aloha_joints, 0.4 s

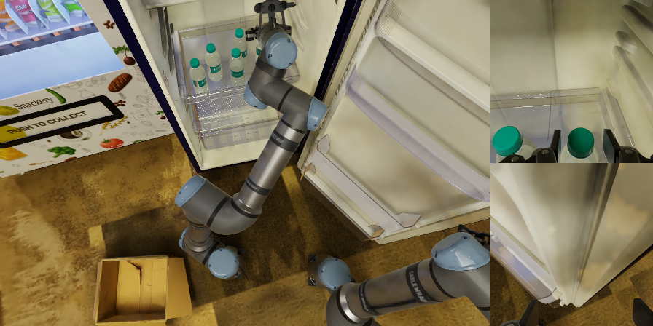R joints -139 -75 -44 -131 111 -45, 142 -443 726, 49 -1 -87, -1 -100 0, 88. L joints 60 -71 36 -99 -58 -28, 738 111 695, 77 17 -62, 20 -98 -3, 43. Camera 31 78 1490, 30 7 -95, 9 -100 -5
[1.046, -1.235, 0.635, -1.723, -1.007, -0.495, 0.49, -2.426, -1.309, -0.765, -2.280, 1.942, -0.784, 1.00]

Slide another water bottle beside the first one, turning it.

[1.066, -1.238, 0.717, -1.810, -1.021, -0.477, 0.20, -2.426, -1.309, -0.765, -2.280, 1.942, -0.784, 1.00]
